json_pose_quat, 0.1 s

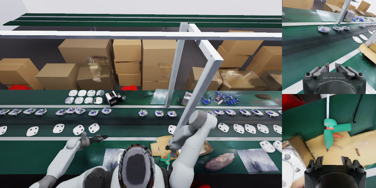R 273 -298 76, 12 -3 -99, 28 96 1, 52. L 379 300 168, 45 -72 -52, -63 -67 38, 17. Camera -93 -10 1314, 66 -1 -75, -1 -100 1
{"right": {"position": [0.273, -0.298, 0.076], "rotation": [0.063, 0.142, 0.988, -0.006], "gripper": 0.052}, "left": {"position": [0.379, 0.300, 0.168], "rotation": [0.327, 0.840, -0.236, 0.362], "gripper": 0.017}}

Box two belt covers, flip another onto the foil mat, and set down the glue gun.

{"right": {"position": [0.273, -0.304, 0.076], "rotation": [0.068, 0.133, 0.989, -0.009], "gripper": 0.054}, "left": {"gripper": 0.018}}
